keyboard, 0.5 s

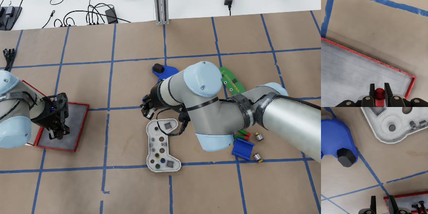R -88 657 315, -52 83 22, -39 0 -92, 21. L -401 767 265, 11 99 -7, 27 -10 -96, 16. Camera 823, -5 91 42, 100 6 0

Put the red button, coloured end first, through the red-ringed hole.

R> x1 L> r2 k1 q3 l1 x16
